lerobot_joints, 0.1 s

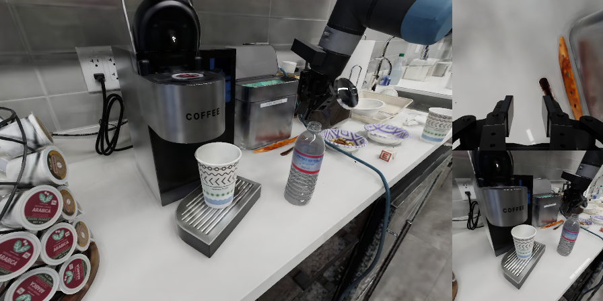R joints -180 -71 88 -123 -87 -71, 675 146 175, 26 5 -96, 92 -33 23, 28. Camera 333 630 357, 72 -50 -48, -56 -83 1
{"j1.pos": -180.1, "j2.pos": -70.8, "j3.pos": 88.2, "j4.pos": -122.6, "j5.pos": -87.0, "j6.pos": -70.7, "grip.pos": 33}

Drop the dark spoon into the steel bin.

{"j1.pos": -185.0, "j2.pos": -59.0, "j3.pos": 78.1, "j4.pos": -114.2, "j5.pos": -89.0, "j6.pos": -92.7, "grip.pos": 33}
